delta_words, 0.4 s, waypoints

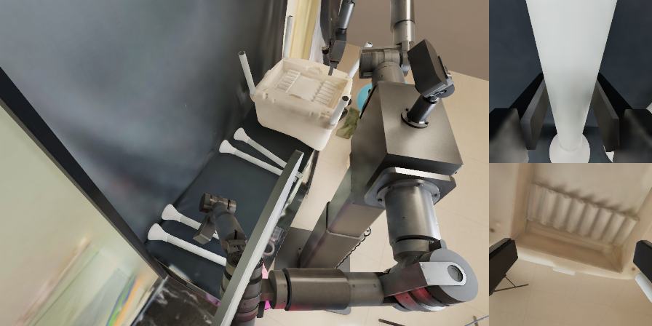R 374 705 1040, 1 100 1, 21 -1 98, 80. L -165 1042 448, -41 89 18, -41 0 -91, 26. Camera 1076, 0 80 59, 100 0 0

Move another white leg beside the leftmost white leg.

R tipaway 0 L down 5 tipaway 0 close 26
